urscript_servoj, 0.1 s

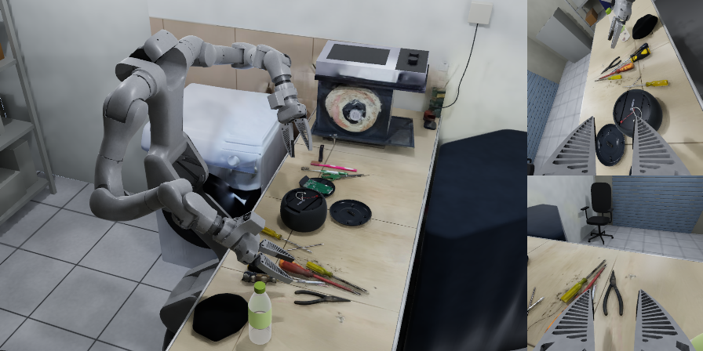R joints -96 -29 25 -128 15 -65 32, 564 -366 124, 79 20 -58, 25 -97 1, 76. L joints 78 69 1 -149 -13 41 -53, 459 78 245, 47 -57 -67, -82 0 -57, 64. Camera 893 -1461 1230, -29 77 -56, 94 35 0
servoj([-1.6730, -0.5008, 0.4414, -2.2253, 0.2619, -1.1391, 0.5640]) # right
rq_move(94) # right
servoj([1.3646, 1.2060, 0.0118, -2.5962, -0.2326, 0.7236, -0.9307]) # left
rq_move(120) # left

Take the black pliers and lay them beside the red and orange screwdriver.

servoj([-1.6738, -0.4991, 0.4415, -2.2262, 0.2682, -1.1358, 0.5668]) # right
rq_move(91) # right
rq_move(116) # left
